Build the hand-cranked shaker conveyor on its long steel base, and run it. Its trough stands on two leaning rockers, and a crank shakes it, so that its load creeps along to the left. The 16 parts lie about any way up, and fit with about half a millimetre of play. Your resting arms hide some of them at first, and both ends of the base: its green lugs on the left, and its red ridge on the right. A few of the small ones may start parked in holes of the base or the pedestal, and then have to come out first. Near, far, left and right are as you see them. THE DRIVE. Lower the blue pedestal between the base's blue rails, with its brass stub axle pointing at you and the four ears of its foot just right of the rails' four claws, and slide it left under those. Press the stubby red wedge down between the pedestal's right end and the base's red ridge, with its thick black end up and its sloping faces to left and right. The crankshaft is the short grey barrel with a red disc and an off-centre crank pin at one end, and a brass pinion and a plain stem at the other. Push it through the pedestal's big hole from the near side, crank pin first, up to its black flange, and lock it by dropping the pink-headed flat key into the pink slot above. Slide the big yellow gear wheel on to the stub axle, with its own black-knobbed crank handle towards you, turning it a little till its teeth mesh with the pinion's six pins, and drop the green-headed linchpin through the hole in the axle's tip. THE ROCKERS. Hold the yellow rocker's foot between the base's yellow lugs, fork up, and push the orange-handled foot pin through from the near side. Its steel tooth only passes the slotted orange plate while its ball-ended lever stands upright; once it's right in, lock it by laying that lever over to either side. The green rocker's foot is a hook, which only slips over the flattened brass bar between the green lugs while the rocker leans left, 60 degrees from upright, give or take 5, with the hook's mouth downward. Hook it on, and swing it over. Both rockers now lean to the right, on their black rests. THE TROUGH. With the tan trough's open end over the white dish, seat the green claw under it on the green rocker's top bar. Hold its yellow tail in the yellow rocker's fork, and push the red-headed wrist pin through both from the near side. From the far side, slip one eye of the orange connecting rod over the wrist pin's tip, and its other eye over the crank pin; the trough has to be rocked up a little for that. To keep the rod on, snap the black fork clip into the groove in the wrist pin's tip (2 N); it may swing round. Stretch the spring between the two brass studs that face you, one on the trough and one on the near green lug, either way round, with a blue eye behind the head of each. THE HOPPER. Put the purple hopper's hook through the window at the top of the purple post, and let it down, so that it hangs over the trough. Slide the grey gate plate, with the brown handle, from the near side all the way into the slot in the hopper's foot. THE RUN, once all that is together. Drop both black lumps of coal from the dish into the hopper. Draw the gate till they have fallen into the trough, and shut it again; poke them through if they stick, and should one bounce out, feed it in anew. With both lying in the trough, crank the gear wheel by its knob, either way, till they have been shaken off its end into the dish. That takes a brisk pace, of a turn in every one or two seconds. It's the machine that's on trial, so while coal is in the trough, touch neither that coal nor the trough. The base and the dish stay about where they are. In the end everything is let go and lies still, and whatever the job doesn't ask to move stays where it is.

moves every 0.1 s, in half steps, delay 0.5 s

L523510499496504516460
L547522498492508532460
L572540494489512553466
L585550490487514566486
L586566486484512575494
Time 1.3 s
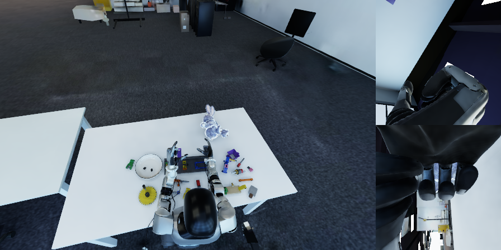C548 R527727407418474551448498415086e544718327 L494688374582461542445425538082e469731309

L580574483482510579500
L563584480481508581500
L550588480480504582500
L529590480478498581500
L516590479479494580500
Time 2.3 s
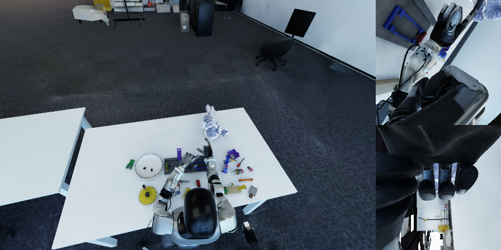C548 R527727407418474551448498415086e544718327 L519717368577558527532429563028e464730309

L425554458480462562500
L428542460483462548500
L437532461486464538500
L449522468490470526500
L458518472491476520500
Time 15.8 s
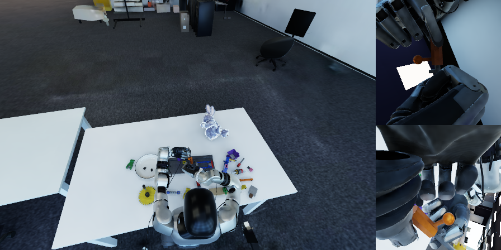C548 R508708363516525596587451498034e563704329 L507702376589464473545573551007e468698332

R501500498500500500488
hold
hold
hold
hold
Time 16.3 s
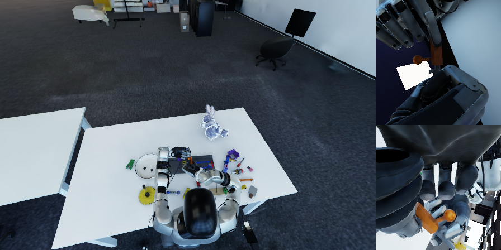C548 R509708363517524596587450497015e563704329 L507702376589464473545573551007e468698332

L500500500500500500527
L500500500500500500527
L500502500500500500518
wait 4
L495510493
L489518487
L491512488
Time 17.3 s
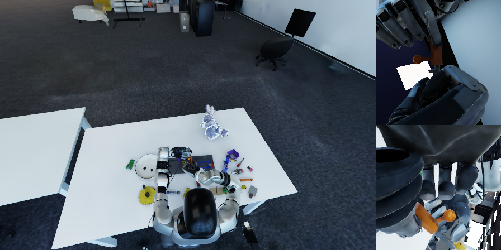C548 R509708363517524596587450497015e563704329 L507702376589464473545573551026e468699332

L490508490
L490510490
L488512489
L490510490
L490510490
L490512490
L489510491
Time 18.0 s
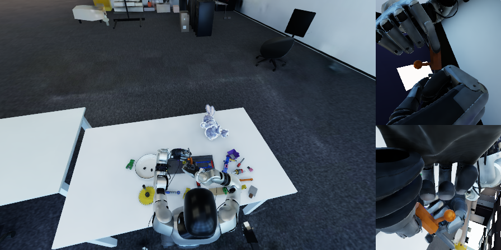C548 R509709363517525595587450498015e563704329 L505705374589464473545573551026e466703330

L492506493e483502493
L495502497e486498497
hold
L503504499
hold
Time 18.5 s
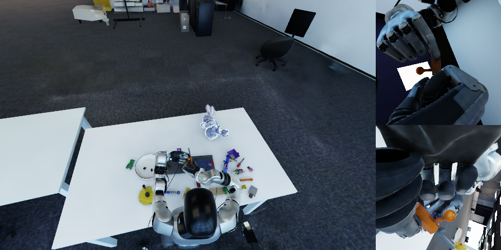C548 R509709363517525595587450498015e563704329 L503708371589464473545573551027e464706329

hold
hold
R509498489488494514490
R517496477477488529490
R539516451461484547490
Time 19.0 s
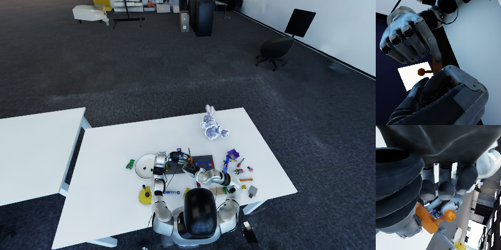C548 R509709363517524596587450497015e564704329 L503708371589464473545573552027e463707328

R548532430452482558490
R564548417452492558490 L486494501509500516520
R565550410457500554490 L471486502519500531520
R557540417470506538490 L451488505536498552511
R546526429478506527490 L443494508544496561500
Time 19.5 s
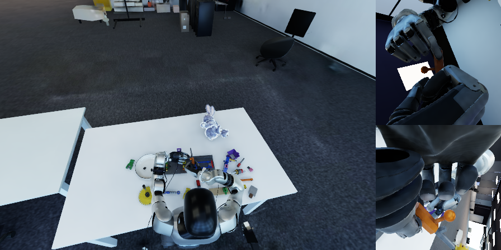C548 R513710360510538592592462505015e569708321 L503708371589464473545573551027e462706328

R534512443487504516490 L433504513551494569500
R527512451488502509490 L430506519553494570500
R511504467494498506490 L427508521556496572500
R500504479496496503490 L427506521556496572500
R493502487 L428504519556498572500
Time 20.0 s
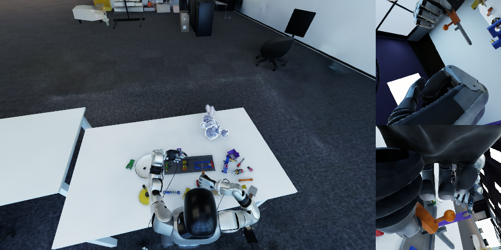C548 R528723343495567574600498508015e583718296 L495706372595491471526572564043e457702327

R493506487495496502490 L430500519556500572500e459486471
R493508487495496502490 L436494517558506573500e462486470
R493508487495496502490e493512501 L443492516556510572500
R494506490495496502490e492512502 L457488513557516570500
R497504494 L460482510557518570500
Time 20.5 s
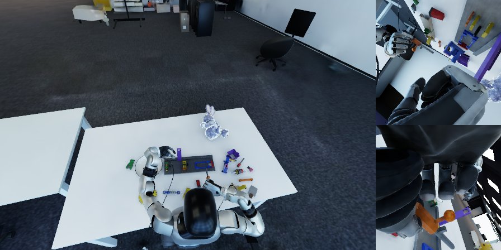C548 R532724338495569572600502505015e584719285 L479708376585549482492547588043e449698323

R500502496 L474478506555524569500
L485478503554528568500
L500480496552534567500
L509484491550540566500
L526490482547546565500
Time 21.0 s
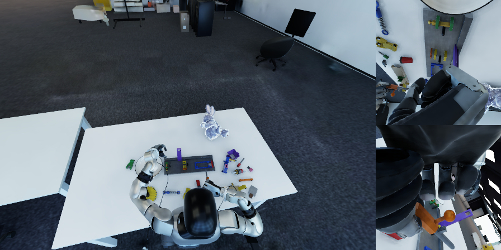C548 R531724337493570571600503507015e583720285 L467708378548588504488502599043e441697316

L536496476543552563500
L551506466541558559500
Re492512507 L556516460535562556500
Re492512507 L564530446531566551500
L569538437528570549500
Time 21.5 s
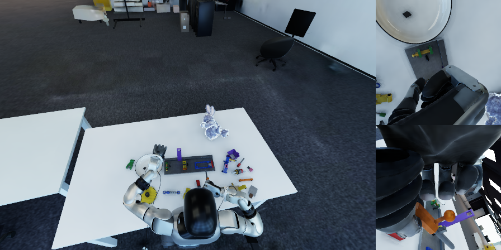C548 R532725337493571570600503507015e583721285 L469707375504595532529468590043e436696309

L570552422521574546500
L571560413515578543500
L564572401509578537500
L559578393505578532500
L548580392501574528500
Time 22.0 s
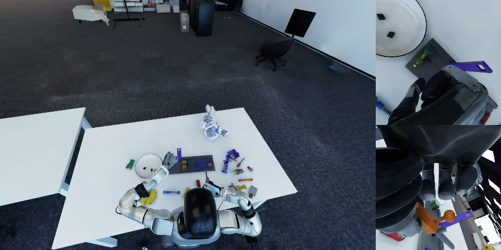C548 R531724337493570571600503507015e582722286 L481714365491585552574471561043e433695304

L540578394496570523500
L530568409493556517500
Re492510507 L525560422493546512500
Re491512509 L517548441493534508500
L513540452494528506500
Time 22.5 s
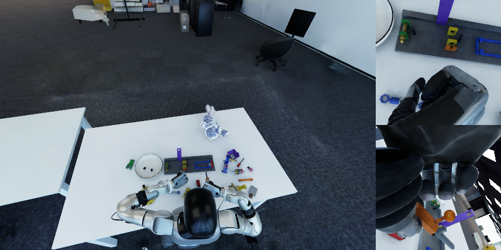C548 R531725337493571570600503507015e582722286 L495729343503582557599491507043e432696300

L506524473495516504500
L501514489499506502500e501516494
L498506499e499512493
L498500504
L498498508
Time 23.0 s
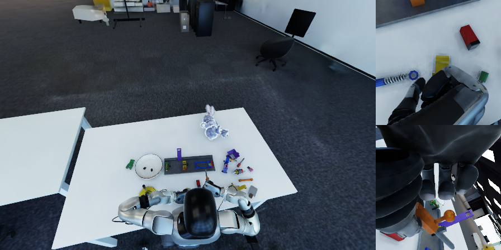C548 R531724337493570571600503507015e581723286 L501741327515586549596499473043e433701300

L499500506
L498500504
hold
hold
hold
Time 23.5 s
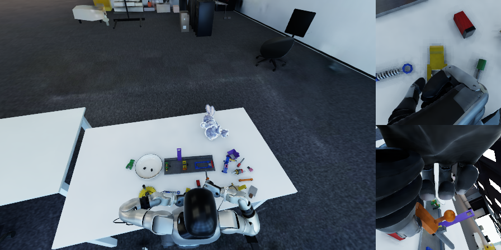C548 R532725337493571570600503507015e581723287 L501743325516586548595499470044e433703299

hold
L501504503
L503510506
L501514510499498502500
L501516510
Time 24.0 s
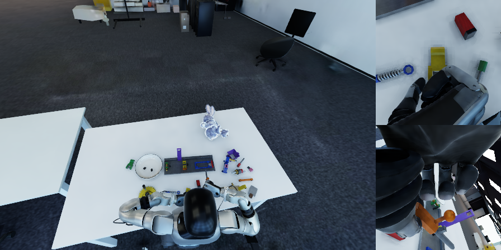C548 R531724337493571571600503507015e581723287 L501743325516586549596499470044e433703299

L501516507
L501516507
L501516507
L502516508
L502518508
L502512505
L499508502
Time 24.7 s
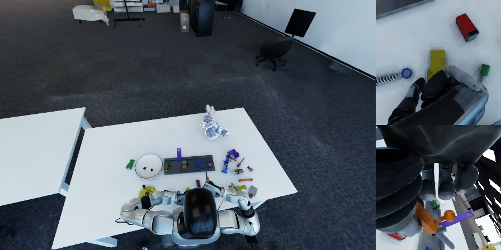C548 R531724337493571571600503507015e581723287 L501746328515586549596499471044e434706300

hold
hold
hold
L501502498500500500492
L501502498500500500492
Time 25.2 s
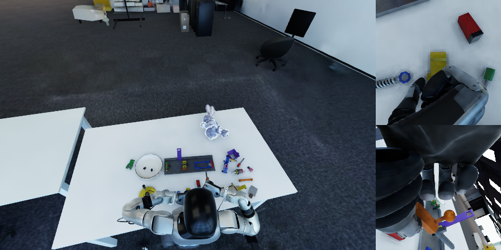C548 R531724337493571571600503507015e581723287 L502748329515586549596500471044e435707301

L500504500
hold
L502502501500500500462
L502500501500500500462
L502500501500500500469
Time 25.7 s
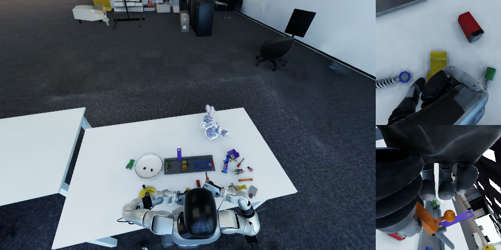C548 R531724337493571571600503507015e581723287 L502748329515586549596500471041e435707301

L499500502500500500469
L499500502500500500469
L500488500
L500476500
L501454498
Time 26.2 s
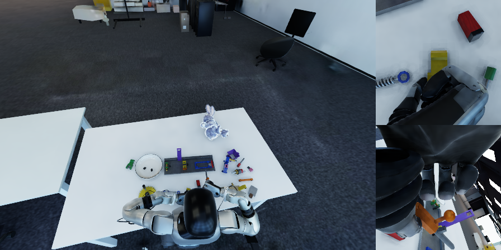C548 R531724337493571571600503507015e581723287 L502749329515586549596500471035e435707301

L503440495
L503456495
L504478493
L505494496
L503496499
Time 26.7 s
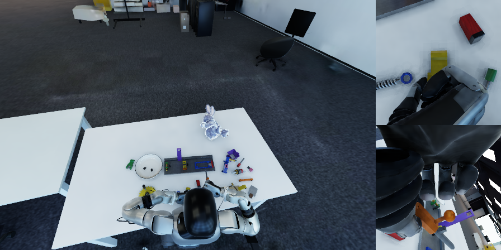C548 R531724337493571571600503507015e581723287 L501746329514586549596501472035e435706301

hold
hold
hold
hold
hold
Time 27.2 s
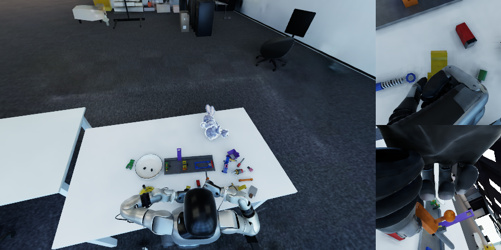C548 R531724337493571571600503507015e581723287 L501740329514586549596500471035e434702302

hold
L514476512494492494490
L527452526489484491490
L535432556490470490490
L534430578492456493490
L527436609500438496490
L518442629506424497490
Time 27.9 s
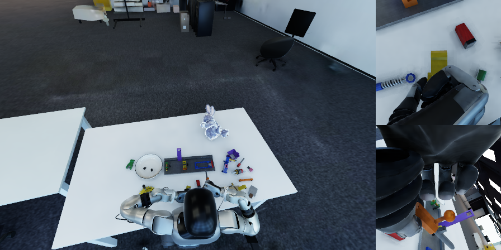C548 R531724337493571571600503507015e581723287 L502739329515586549596499472035e435702305

L504454634508414493490
L494460631509410489490
L485470615503410481490
L481472604504410477490
L480482582498414467490
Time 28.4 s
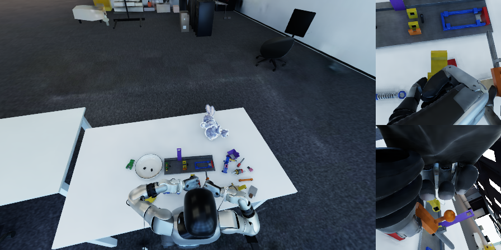C548 R531724337493571571600503507015e581723287 L512723349502585552599493508035e445703317

L480486569493418459490
L477496554488424452490
L478502545483428447490
L476514535481434444490
L476518530478438440490
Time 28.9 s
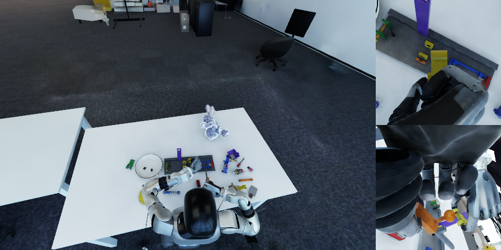C548 R531724337493571571600503507015e581723287 L512719368485587546578482560035e457708325

L475522525478444445490
L475522520481450448490
L475520516485458457490e524526486
L479516513489466466490
L484514512496480482490
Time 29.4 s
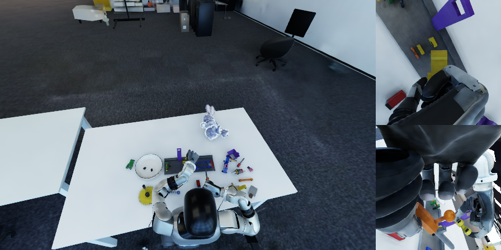C548 R531724337493571571600503507015e581723287 L509723376506597524526476594035e468715325

L490518510501490494490
L497514505
L501504503
L502496501
L502496501
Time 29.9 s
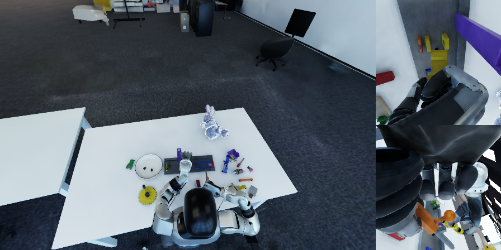C548 R531724337493571571600503507015e581723287 L505728378527595515496485599035e472720322

L502496501
L502496501
L502496501
L502496501
L502496501
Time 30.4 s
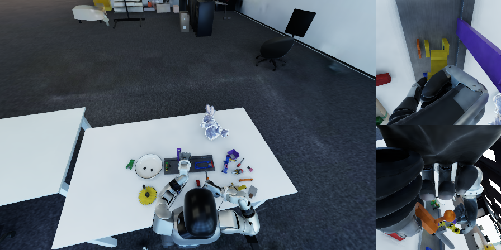C548 R531724337493571571600503507015e581723287 L505731379528595516495485599035e473721321

hold
hold
hold
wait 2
L500506500501498498490
L500512500502498496490
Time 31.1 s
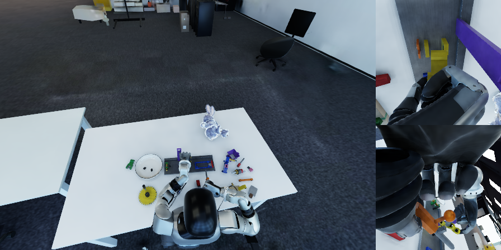C548 R531724337493571571600503507015e581723287 L505730379527595517495484599035e473722321

L498518499503498495490
L498516499
L499512497
L501508498
L500508496
L501508494
L500508491495500497490
L500508491494500499490
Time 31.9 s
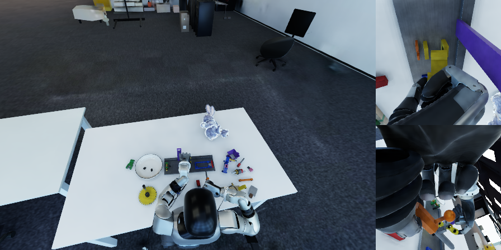C548 R531724337493571571600503507015e581723287 L505732379528594520494481598035e473723320

L500508496489500499490
L500510500485500498490
L498510504482500499490
L497512505480500498490
L496512507480500498490
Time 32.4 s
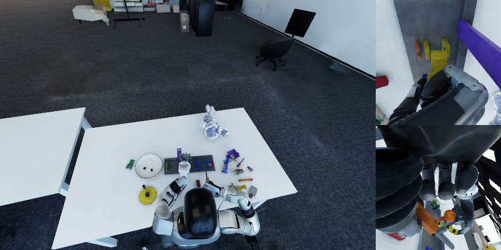C548 R531724337493571571600503507015e581723287 L505733378529594519493483598035e473723320

L498512508480500498490
L497510505488500498490
L497506501492500498490
L497504501
L497504501
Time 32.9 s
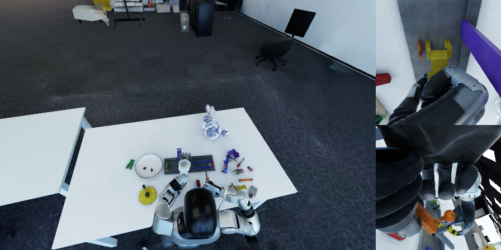C548 R531724337493571571600503507015e581723287 L505733379530595509493492599035e473721321

L497504501
hold
hold
L498506499
L500512500
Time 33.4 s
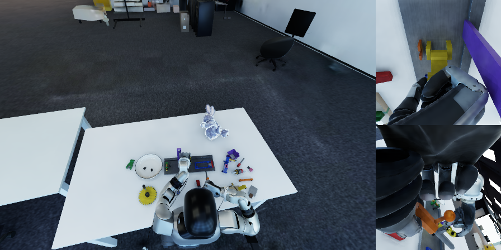C548 R531724337493571571600503507015e581723287 L505734380531595504493498600035e474720323

L500516500
L500514500
L498510499
L500506500
L500504500
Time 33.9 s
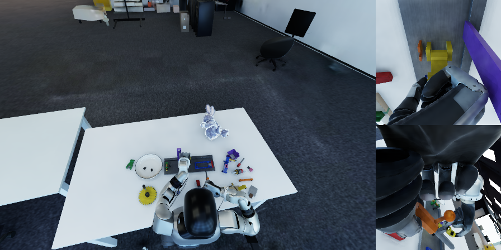C548 R531724337493571571600503507015e581723287 L505735380531595503493498600035e474720322

hold
hold
hold
R491506520496490498490
R482510540493480496490
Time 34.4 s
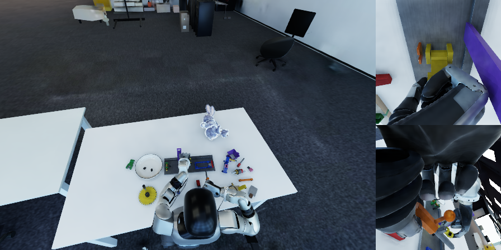C548 R531724337493571571600503507015e581723288 L505736380531595503493499600035e474720322

R468526537490470485490
R459540521487468474490
R438562500488476473490
R424580488488488475490
R416586495492508493490
R417576514499526506490
R429556525508532514490
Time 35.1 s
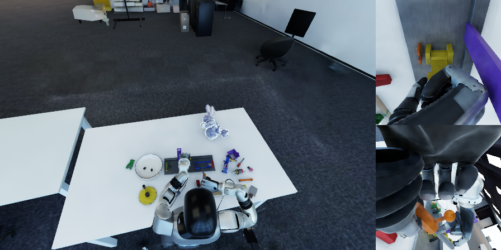C548 R526726343486572568597498522015e578724297 L505737380531595503493499600035e474721322

R439542528514528512490
R449524522518518510490e513488514
R452516512518512510490
R467506502511506509490
R478502495505502507490
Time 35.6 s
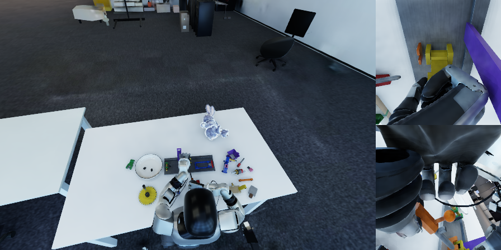C548 R508742343491577563599498517015e568730303 L505737380531595503493499600035e474721322

R492496498
R497494501
R499492502
R499492502
R497492501
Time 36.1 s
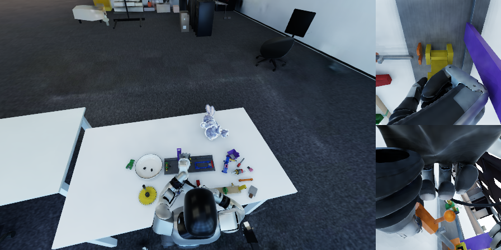C548 R501746346494571570600502507015e568730304 L505737380531595503493499600035e474721322

R497494501
hold
hold
hold
hold
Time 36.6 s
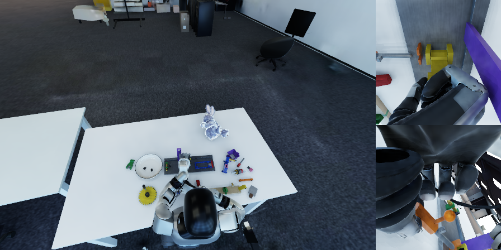C548 R500746346494570571600502507015e568730305 L505737380531595503493499600035e474721322

R499500506500498500490
R499500511501496498490
R499502513
R502504508e507484520
R503504504e507486516
R501506498
R499506497
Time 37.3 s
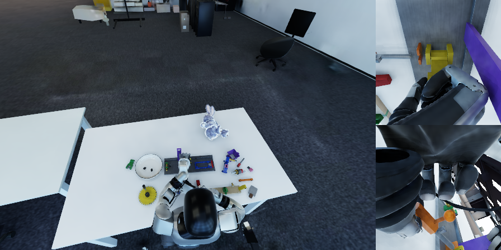C548 R500745347492569572600502509015e568729306 L505737380531595503493499600035e474721322

hold
hold
hold
R500502504498500499490
R499502506
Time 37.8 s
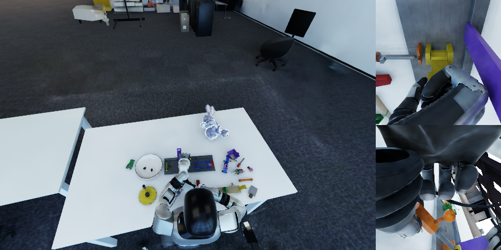C548 R500745348493568573600500510015e569727308 L505737380531595503493499600035e474721322

R499500511
R498500512e504482523
R500498509e505482521
hold
R501504498
